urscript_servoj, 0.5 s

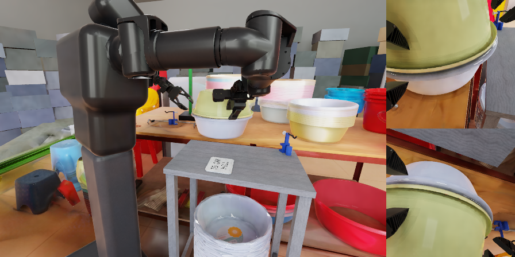R joints -95 -68 105 -103 8 -15 25, 529 -167 167, 47 61 -64, 39 51 77, 48. L joints -79 63 -83 -99 -11 -19 -33, 541 141 167, 44 -63 -64, -37 52 -77, 47. Camera -275 -706 360, 68 68 -28, 71 -71 0
servoj([-1.6629, -1.1814, 1.8357, -1.8053, 0.1415, -0.2700, 0.4426]) # right
rq_move(126) # right
servoj([-1.3730, 1.1058, -1.4558, -1.7208, -0.1905, -0.3365, -0.5734]) # left
rq_move(128) # left

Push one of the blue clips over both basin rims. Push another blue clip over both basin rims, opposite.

servoj([-1.6727, -1.2130, 1.8338, -1.8173, 0.1344, -0.2768, 0.4552]) # right
servoj([-1.3754, 1.1355, -1.4517, -1.7367, -0.1857, -0.3493, -0.5783]) # left
rq_move(126) # left
